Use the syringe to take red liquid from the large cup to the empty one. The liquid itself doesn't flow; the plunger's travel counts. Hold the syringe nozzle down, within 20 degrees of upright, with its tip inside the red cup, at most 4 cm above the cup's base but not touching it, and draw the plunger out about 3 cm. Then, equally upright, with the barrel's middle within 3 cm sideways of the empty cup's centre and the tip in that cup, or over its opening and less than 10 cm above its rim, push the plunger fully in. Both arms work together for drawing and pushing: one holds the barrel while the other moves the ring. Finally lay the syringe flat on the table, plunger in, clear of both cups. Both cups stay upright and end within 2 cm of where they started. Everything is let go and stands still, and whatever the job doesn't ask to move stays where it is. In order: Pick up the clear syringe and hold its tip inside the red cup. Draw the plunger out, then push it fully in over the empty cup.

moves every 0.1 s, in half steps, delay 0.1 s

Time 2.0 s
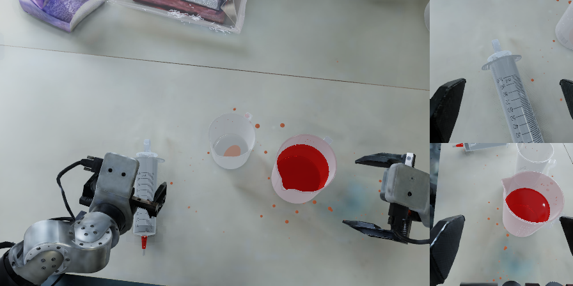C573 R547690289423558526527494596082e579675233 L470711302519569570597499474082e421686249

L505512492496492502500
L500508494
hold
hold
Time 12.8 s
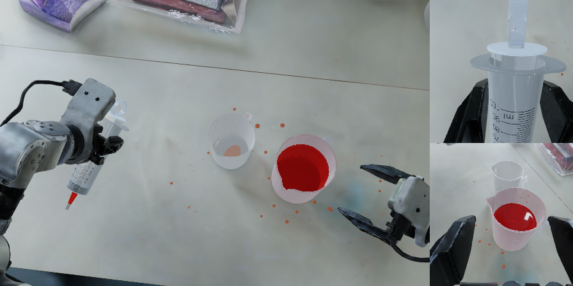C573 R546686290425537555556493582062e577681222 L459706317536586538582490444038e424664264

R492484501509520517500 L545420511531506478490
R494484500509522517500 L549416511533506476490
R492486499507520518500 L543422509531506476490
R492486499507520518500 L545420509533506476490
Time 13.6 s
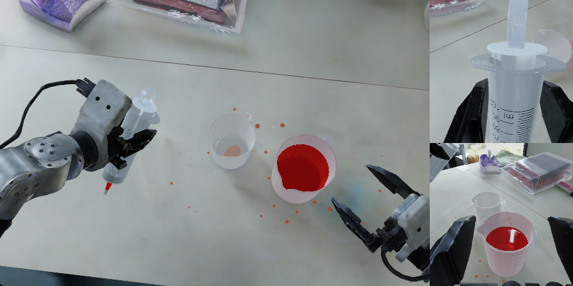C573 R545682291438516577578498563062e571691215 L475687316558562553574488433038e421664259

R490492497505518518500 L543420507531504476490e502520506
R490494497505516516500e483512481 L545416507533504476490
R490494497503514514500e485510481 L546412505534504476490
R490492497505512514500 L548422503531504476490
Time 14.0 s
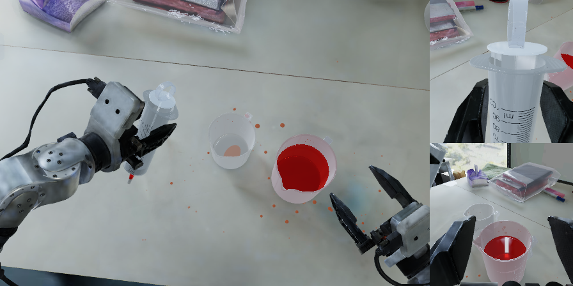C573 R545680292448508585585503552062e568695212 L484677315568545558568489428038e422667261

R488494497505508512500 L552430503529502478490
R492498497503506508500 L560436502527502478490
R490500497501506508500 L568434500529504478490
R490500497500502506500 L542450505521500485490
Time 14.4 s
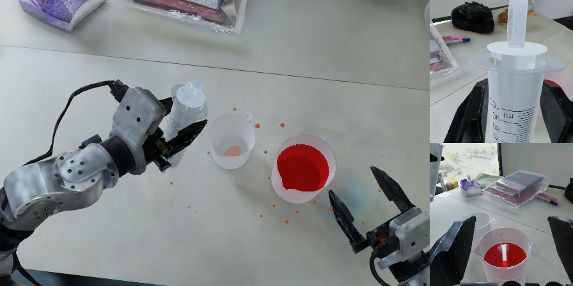C573 R545679292453502588588506546062e565697211 L496669313576529558563490423038e426671265

R490502497 L543458507521498487490e534524532
R492506497e503490488 L555464506521496487490e547530537
R492506497e505488488 L570460501523500484490
R492504497 L545464507521494489490
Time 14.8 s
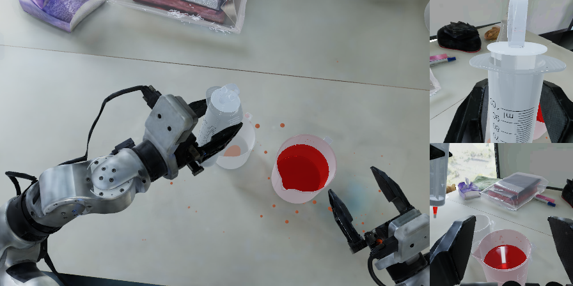C573 R544679292454502589589506546062e565697210 L508665312579519558560492420038e433676271

R494502498 L547472507517496489490
R494504498 L558474504517496489490
R492506499 L572472501519498489490
R492506499 L549476509515494491490
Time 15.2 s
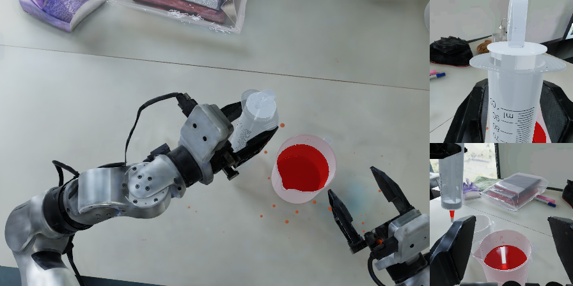C573 R544678292454502589589506546062e566696210 L520664309582511557557494418038e442680276

R492504499 L549478511515494491490
R494504496e505488490 L553478509515494489490
R492504497e505488490 L558474504517496489490
R494504498 L545476509515494491490
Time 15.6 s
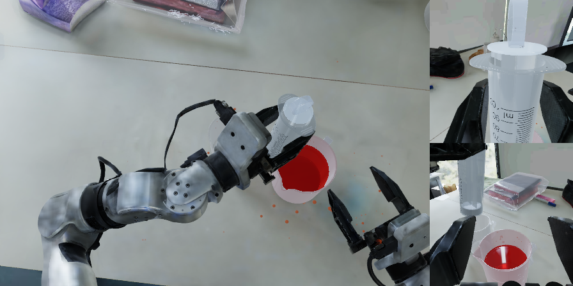C573 R544679292454502589589506546062e566695209 L531664308582505556556496418038e451682278

R494502498 L525476510514494493490
R494504498 L521476511512496493490
R492504499 L521474509511496491490
R492504499 L522474507511496491490
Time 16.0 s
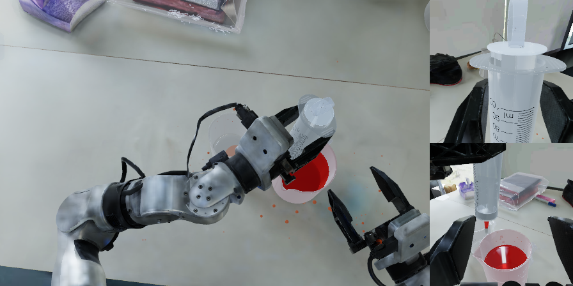C573 R544678292454502589589506546062e566695209 L536664309582502557557497418038e456683279

R494504496 L516474505512496493490
R492502497 L512474507510496493490
R494502496e505488492 L512474507510496493490
R494504498e505486490 L512474507510496493490
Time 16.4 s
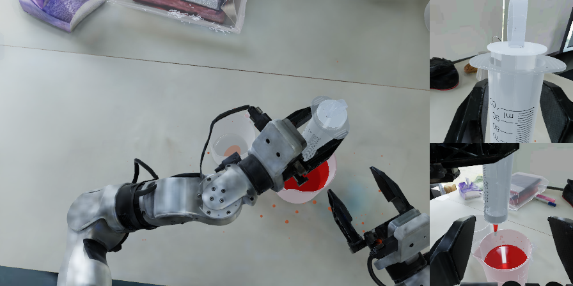C573 R544678292454502589589506546062e567694209 L539664309582500557557498418038e459683279

R494504498 L514472505510498493490
R494504498 L508472505510498493490
R494504496 L502474506510498493490
R494504496 L498474504508498493490
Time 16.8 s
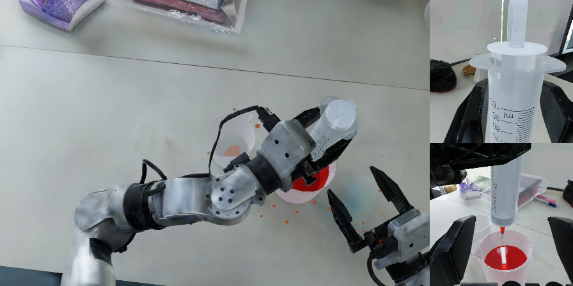C573 R544678292454501589589506546062e567693208 L541664308582498557557498418038e461684279

R494504496 L498474506508496493490
R494504498 L498476506506496496490
R494504498 L496476506506496496490
R494504496 L496476506506496496490
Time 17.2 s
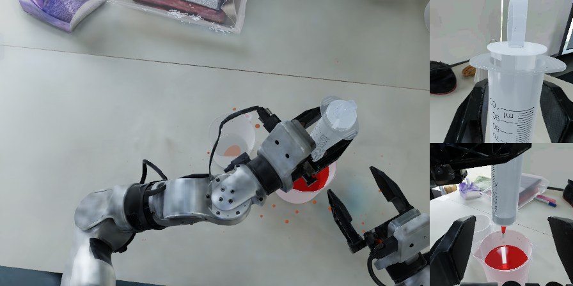C573 R544678292454502589589506546062e567693208 L541664308582498557557498418038e461684279

R494504496 L498476504506498496490
R494504496 L498476504508498495490
R494504498 L498476504508498495490
R494504498 L498476504506498496490
R494504496 L498474504506498494490
R494504496 L498476504506498494490
R494504496 L498474506508498493490
R494504498 L496474506508498495490
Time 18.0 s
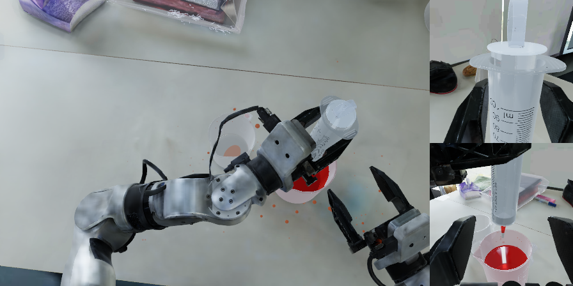C573 R544678292454502589589506546062e567693208 L541664308582498557557498418038e461684279

R494504498 L496476506506496496490
R494504498 L496476506506496496490
R496502498 L498476504506496496490
R496502498 L498476504506498494490
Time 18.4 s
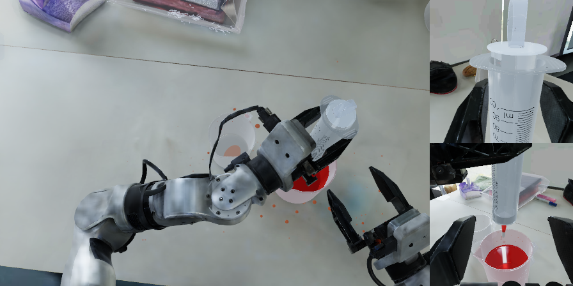C573 R544679292454502589589507546062e567693208 L541664308582498557557499418038e461684279

R496502498 L498476504506498494490
R496502498 L498474504506498494490
R496502498 L496476504506498496490
R496502498 L496476504506498496490
R496502498 L498476504506498496490
R496502498 L498476504506498494490
R496502498 L498474504506498494490
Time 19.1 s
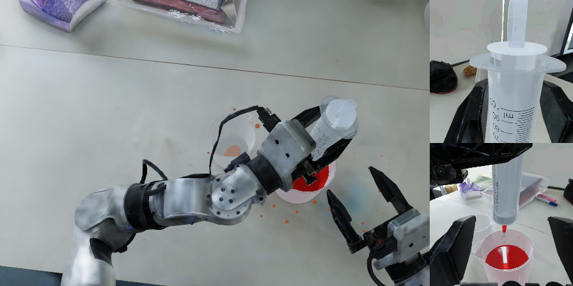C573 R544679292454502589588507546062e567693208 L541664308582498557557499418038e461684279

R496502500 L498500504508498493490
R496502502 L496524504508498493490
R494500506 L494546504510496493490
R495498508 L496548504512496493490
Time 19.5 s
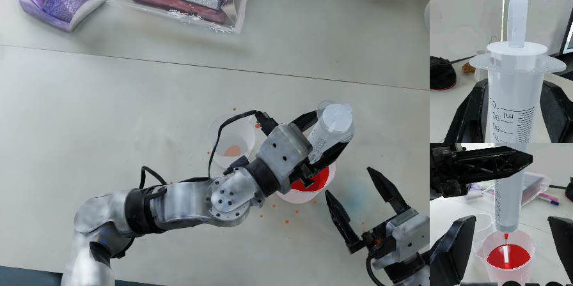C573 R543679292453502588588508547062e567693208 L541672308582498557557497418038e460688277

R495498508 L496530504514496493490
R495502510 L498524506514496495490
R495502510 L498520504512498495490
R495502510 L496522506510498495490
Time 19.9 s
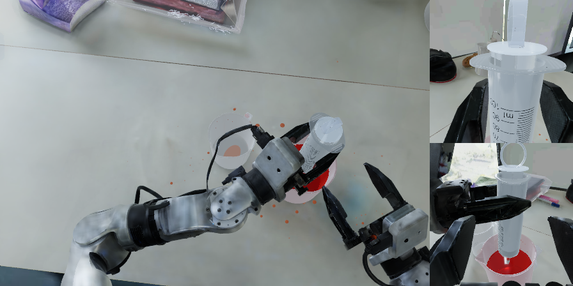C573 R542678293453501588588508547062e568693210 L540682309581497559559498419038e458694273

R497504510e508492505 L498512504510498495490
R499504508e508490501 L498498504510498495490
R499500508 L500494504510498495490
R499500510 L500494502510500493490
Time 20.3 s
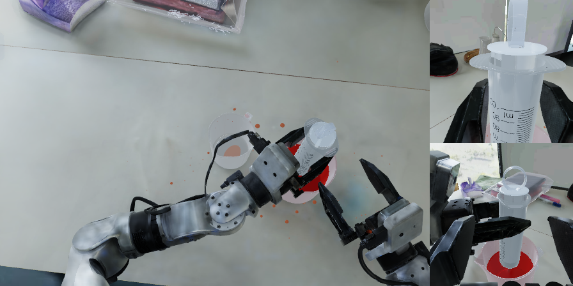C573 R541679295453502588588507547062e569692211 L540686309581496559559499419038e457697270

R497500510 L500496504510498495490
R497498510 L500494502510500495490
R497500510 L500494502508500495490
R497500510 L500496502508500495490
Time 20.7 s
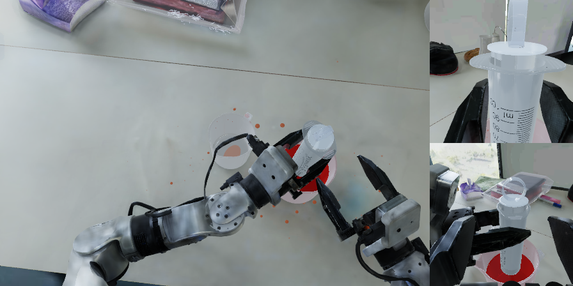C573 R541679296453502588588508547062e570692212 L540690309581495559559499419038e457698269

R499500508 L500492502508498495490
R500500506 L502486500508500495490
L502482500508500495490
L502480500508500495490
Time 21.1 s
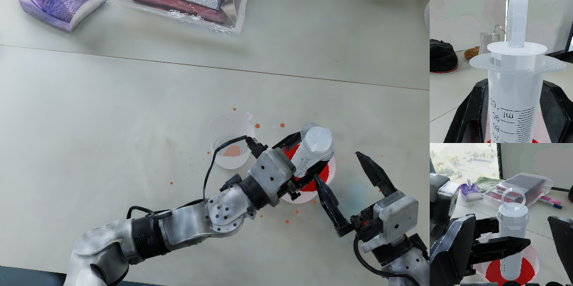C573 R540679297453502588588508547062e570692214 L540691309581495559559499419038e457699268

L500480502508500495490
L502478502508500495490
L502478502508500495490
L500480502508498497490
